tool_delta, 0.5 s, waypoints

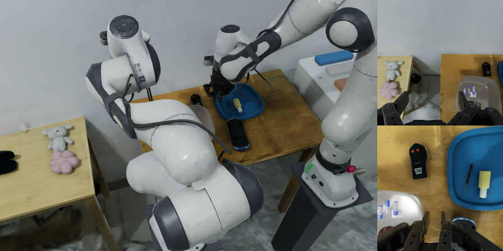R 124 1031 1011, -5 100 -2, 97 6 22, 23. L -208 751 844, -15 87 48, 95 -1 31, 87. Camera 1164, 0 77 64, 100 0 0

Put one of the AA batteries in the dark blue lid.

R463362525504503507501
